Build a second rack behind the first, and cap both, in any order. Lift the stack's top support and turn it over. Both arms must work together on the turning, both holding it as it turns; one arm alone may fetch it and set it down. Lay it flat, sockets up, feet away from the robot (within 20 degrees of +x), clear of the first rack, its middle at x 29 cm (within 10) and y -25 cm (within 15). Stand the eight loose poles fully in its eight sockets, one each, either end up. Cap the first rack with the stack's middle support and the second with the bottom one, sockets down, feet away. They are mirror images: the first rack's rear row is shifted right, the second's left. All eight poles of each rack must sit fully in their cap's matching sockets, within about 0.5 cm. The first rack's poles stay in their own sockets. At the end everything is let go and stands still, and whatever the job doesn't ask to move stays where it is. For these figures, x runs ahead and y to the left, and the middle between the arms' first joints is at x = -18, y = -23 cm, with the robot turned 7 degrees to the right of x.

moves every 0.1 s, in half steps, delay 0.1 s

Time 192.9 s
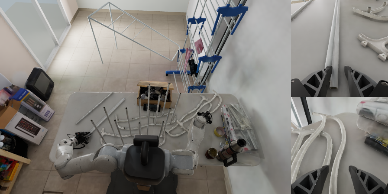C556 R648830423559555559571500429036e580788314 L379844382549558565579500439021e386753296

L501512497
L498510501
L497508499
hold
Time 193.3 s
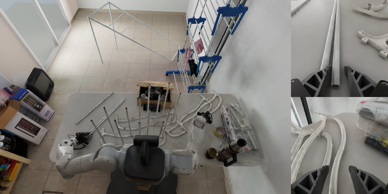C556 R648830423559555559571500429036e580788314 L380846382550558564579500439021e387754296

hold
hold
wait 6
L500500500498502501479
L500500500500502500479
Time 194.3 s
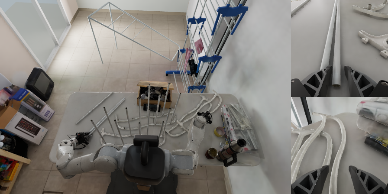C556 R648830423559555559571500429036e580788314 L380846382550558564579500439016e387755296

L497500499500500500489
L500500500500500500489
L500500500500500500489
L500486500
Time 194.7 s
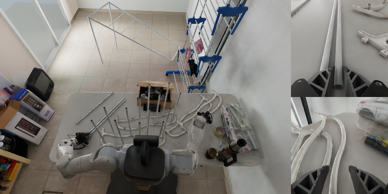C556 R648830423559555559571500429036e580788314 L379846382550558564579500439011e387754296

L500470500
L502432503
L500408504
L510438506
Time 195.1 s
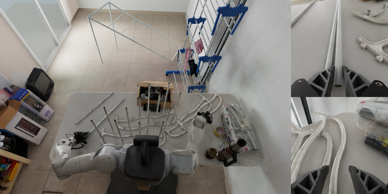C556 R648830423559555559571500429036e580788314 L378837381549559565580500440011e384746294

L516440500
L508410502
L507428505e508492445
L506468506e505504476
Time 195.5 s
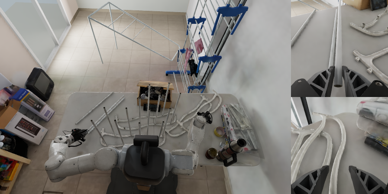C556 R648830423559555559571500429036e580788314 L379824381549559564579499439011e382735290

L507490508
L505492509
L504492507
L504494507
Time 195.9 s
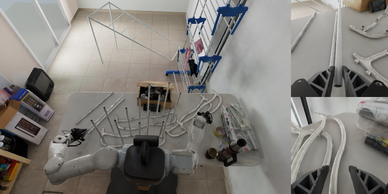C556 R648830423559555559571500429036e580788314 L379822381550559564579499439011e383736287

L504494507
L503494505
L502496503
L502498503
hold
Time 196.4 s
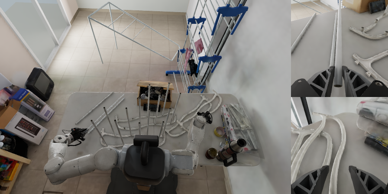C556 R648830423559555559571500429036e580788314 L379822382550558564579500439011e383736287

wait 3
L497490506504502502490e502502499
L484466525513510511490e503510501
L466434545524520521490e502520503
L448412555533524530490e503528510
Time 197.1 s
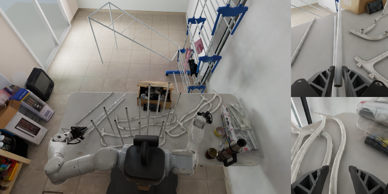C556 R648830423559555559571500429036e580788314 L378817385551557564574508434011e383737288

L435406551534524536490e504534511
L424412536531520538490e504536516
L423420526525514536490e506534519
L428438511518510531490e505528520
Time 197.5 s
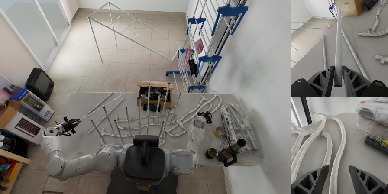C556 R648830423559555559571500429036e580788314 L365799394548556567554541427011e384743291

L441456506513506523490e504522519
L462476501508500514490e502514512
L483492498e501506502
hold
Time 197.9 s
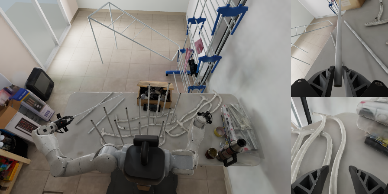C556 R648830423559555559571500429036e580788314 L355791395543557570544554429011e384747294

hold
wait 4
L504490507501504502490e499494505
L514460529504512511490e493482516
L534416559509524525490e487464526
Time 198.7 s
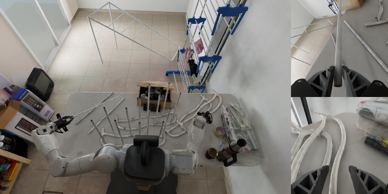C556 R648830423559555559571500429036e580788314 L356789396543558569542555428011e384746295

L558376582515534535490e485448538
L589350594519544545490e484432548
L620334597520552555490e489420557
L653330590521558562490e495408563
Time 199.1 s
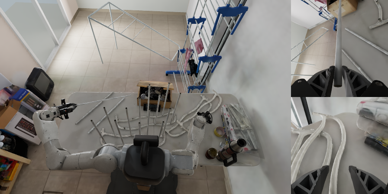C556 R648830423559555559571500429036e580788314 L369763413543563564504570429011e382734303

L683336575522564566490e505402566
L708356554522566570490e516398569
L722372530525568571490e527394563
L729398505523568572490e539396561
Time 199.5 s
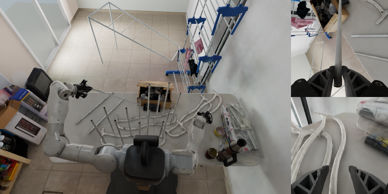C556 R648830423559555559571500429036e580788314 L408731427537574557441566454011e383714317

L723428483521564569490e547404558
L708456464521562564490e554414550
L681482454518556559490e554424543
L653496449516550553490e554436534
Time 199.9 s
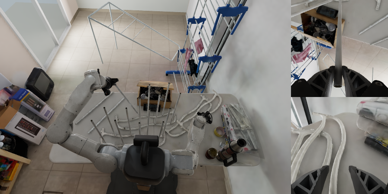C556 R648830423559555559571500429036e580788314 L453717423525580554405530499011e393695328

L620506452513540543490e547450526
L586510460509530532490e538464518
L548506475506518519490e522478510
L517500490504506507490e508492502
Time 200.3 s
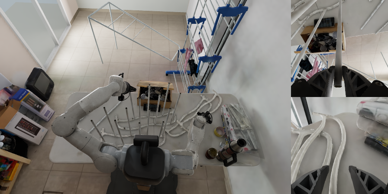C556 R648830423559555559571500429036e580788314 L475718415517582555403502526011e402685333

hold
hold
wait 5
L498502504
L495504507
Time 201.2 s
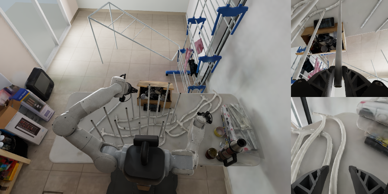C556 R648830423559555559571500429036e580788314 L476718414516581556404500527011e402684333

L494508510
L494508510
L493506508
L493506508
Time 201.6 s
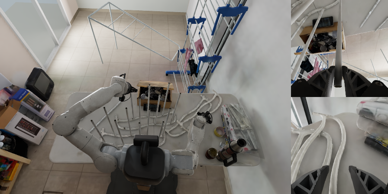C556 R648830423559555559571500429036e580788314 L476718416516581557404499527011e402685334

L493506508
L492506507e500496496
L492506507e501496495
L493504508
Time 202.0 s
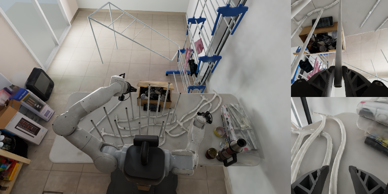C556 R648830423559555559571500429036e580788314 L475719417516581556404500527011e402685334

L495504507
L495506507
L493506508
L493508508
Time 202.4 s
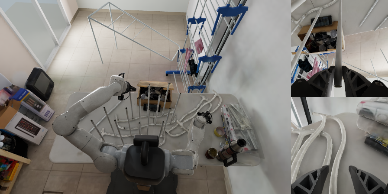C556 R648830423559555559571500429036e580788314 L474720418516581557404499527011e402685334

L496506505
L497504502
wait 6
L501504497
L503506494
L503506494
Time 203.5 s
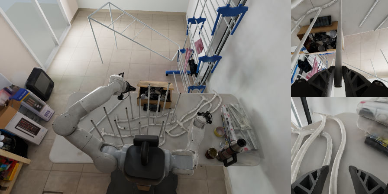C556 R648830423559555559571500429036e580788314 L473721419516581556404500527011e402686334

L501506497
L500508500
L502510499
L502510499
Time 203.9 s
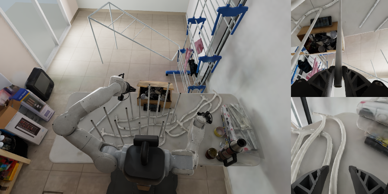C556 R648830423559555559571500429036e580788314 L473722419516581556404500527011e401686334

L500508500
L500510500
L502510499
L501508497
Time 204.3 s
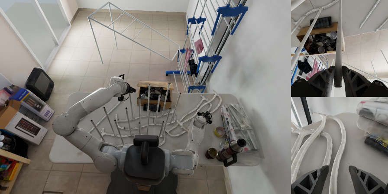C556 R648830423559555559571500429036e580788314 L473724419516581556404500527011e401687334

L499508498
L500510500
L502512499
L502510499
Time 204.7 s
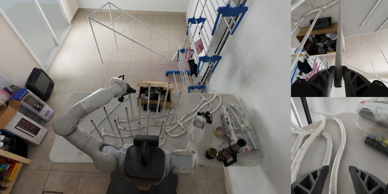C556 R648830423559555559571500429036e580788314 L473725418516581556404500527011e401688334

L502510499
L500510500
L500506500
L500500500
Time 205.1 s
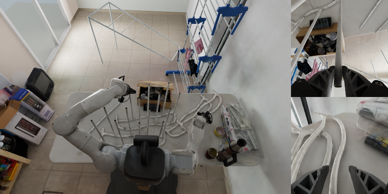C556 R648830423559555559571500429036e580788314 L473727419516581557404500527011e400688334

hold
hold
hold
hold
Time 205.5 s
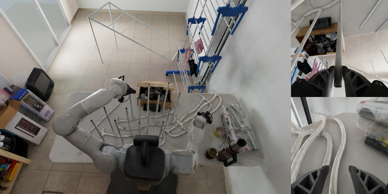C556 R648830423559555559571500429036e580788314 L473727419516581557404500527011e400688334

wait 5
L500500500500500500514
L500500500500500500511
L500500500500500500508
hold
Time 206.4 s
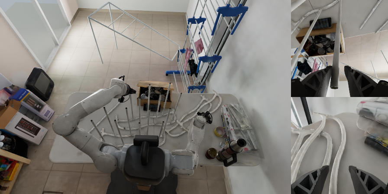C556 R648830423559555559571500429036e580788314 L473727419516581556404500527021e400688335

hold
hold
L500484500
L500470500
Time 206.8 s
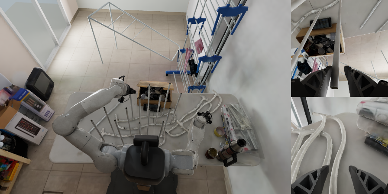C556 R648830423559555559571500429036e580788314 L473727418516581556404500527021e401688334

L497434499
L497410495
L497436499
L498478501
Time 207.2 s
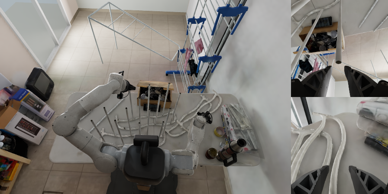C556 R648830423559555559571500429036e580788314 L473715417516581556404500527021e403683333

hold
hold
hold
L471498505498490492500e487508489
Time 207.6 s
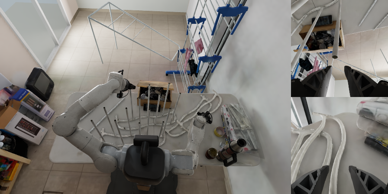C556 R648830423559555559571500429036e580788314 L473713417516581556404500527021e402683332

L401498515492466474500e459526464
L330506521485444453500e433552439
L309522512480438440500e428572431
L339538500479446443500e441574441
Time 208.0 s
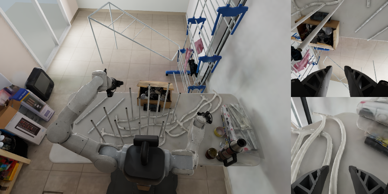C556 R648830423559555559571500429036e580788314 L449715420520582554403525499021e394690324

L400532495484466461500e465554463
L461512497495486482500e487522485
L491498500
hold
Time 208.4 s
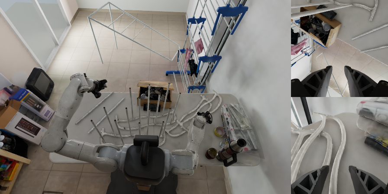C556 R648830423559555559571500429036e580788314 L432720419528581552414545476021e387699317

hold
hold
L490514503496496493500e497508499
L467552510485482469500e489530497
L433604515467464438500e477562492
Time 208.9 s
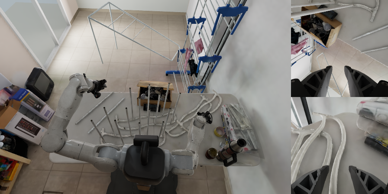C556 R648830423559555559571500429036e580788314 L430722420531580551418549473021e386702316

L397658513454446416500e473590485
L370702506448428405500e475608473
L352744483442414402500e482620460
L346776448439404406500e492622449
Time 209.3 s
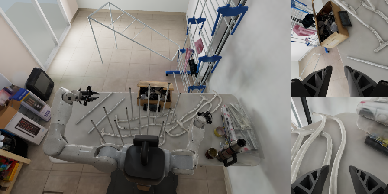C556 R648830423559555559571500429036e580788314 L410756421559567546479567429021e382719312

L395680454460438447500e499576462
L404700426458436450500e507578459
L399726396455418441500e514586448
L432686401462450466500e510560462
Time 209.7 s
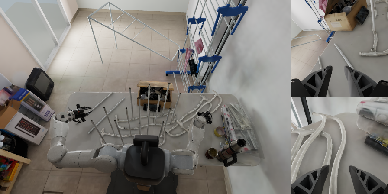C556 R648830423559555559571500429036e580788314 L387800409560554559549535420021e382737304

L451638410471460477500e513542470
L451640402469452474500e515544466
L470634395467462479500e515538466
L485540465490486494500e505510488
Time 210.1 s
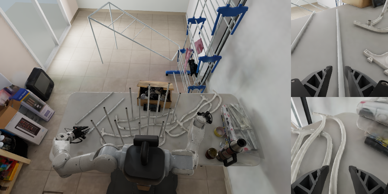C556 R648830423559555559571500429036e580788314 L376834388550558564577502437021e385749297

L495504496
hold
hold
hold
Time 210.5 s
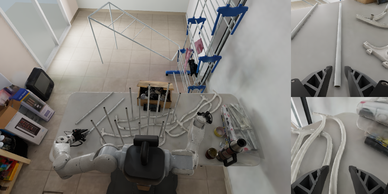C556 R648830423559555559571500429036e580788314 L375836385549559564580500440021e385750296

L502510503
L504522507
L503518505
L501516506500502500500
L503522510
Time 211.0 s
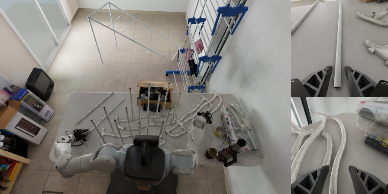C556 R648830423559555559571500429036e580788314 L376840386549559564579500439021e387753297

L503516505
L499512503
L498518501
L499522498
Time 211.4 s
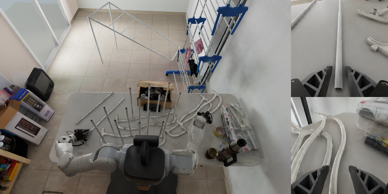C556 R648830423559555559571500429036e580788314 L376843388550559564579500439021e388757299

L499520498
L499512498
L500504500
L500502500500502500479
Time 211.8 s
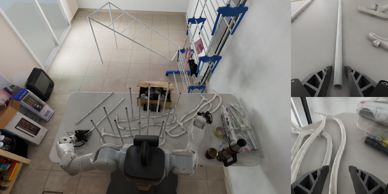C556 R648830423559555559571500429036e580788314 L376846387550558564579500439021e390760301

L499502498500502500479
L499502498500500500489
L499502498498500501489
L499502498498500501489
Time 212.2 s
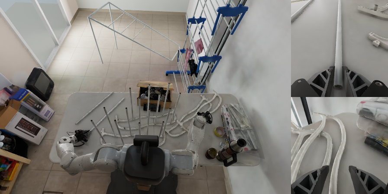C556 R648830423559555559571500429036e580788314 L376846388550558564579500438012e390760301

L499486498
L499472498
L501434502
L504406502
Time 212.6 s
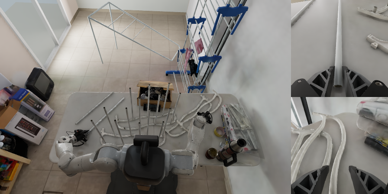C556 R648830423559555559571500429036e580788314 L376842387549559564579500439012e388755299

L506396503
L511402499
L511446499
L507484500
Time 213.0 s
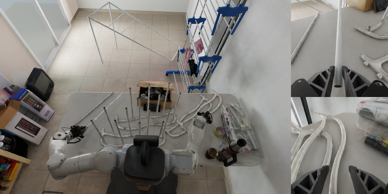C556 R648830423559555559571500429036e580788314 L376822387549559564579500439012e382739293

hold
hold
hold
L500496509502502503490e499500503
L503488530504510511490e497494518
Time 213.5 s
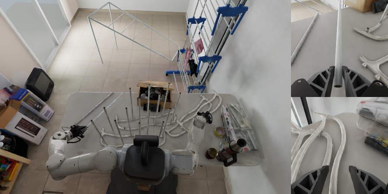C556 R648830423559555559571500429036e580788314 L376822387550559563579500438012e382737294

L505474562509520525490e493484541
L503454593517530538490e493472560
L502436612521538548490e495460572
L500406629527542559490e499442579
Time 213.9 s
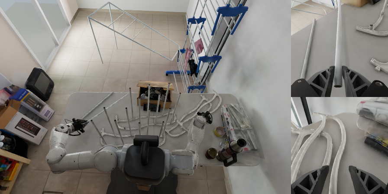C556 R648830423559555559571500429036e580788314 L377816401547565560564521426012e381733302

L495374641533546566490e506424579
L504348640535550572490e515410579
L497314631537548578490e525394564
L501286619538550579490e535384549
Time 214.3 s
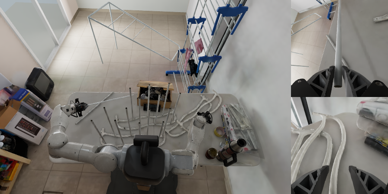C556 R648830423559555559571500429036e580788314 L377788429532572562514561422012e383717318

L503272593536548583490e544380532
L504262567533542582490e553380511
L505262541529536578490e557386495
L506274515523530572490e562396483
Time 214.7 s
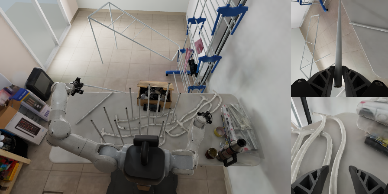C556 R648830423559555559571500429036e580788314 L378741447512569572449566445012e393692324

L500292493519522565490e562408471
L499320478514514557490e556424465
L498354471509508548490e547442466
L499392473506506535490e537460472
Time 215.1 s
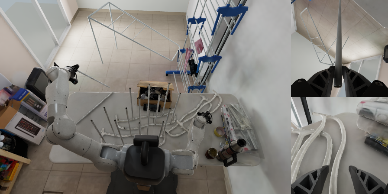C556 R648830423559555559571500429036e580788314 L379701446493561579416539462012e405675319

L498436480504502519490e521478481
L497474490501500506490e507492492
L496492498
L497496499
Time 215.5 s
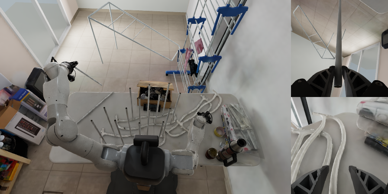C556 R648830423559555559571500429036e580788314 L379690442487558580412530464012e409670316

hold
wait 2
L511496499501502502490e501496495
L546488497500510504490e511488487
L595480492500522507490e523478475
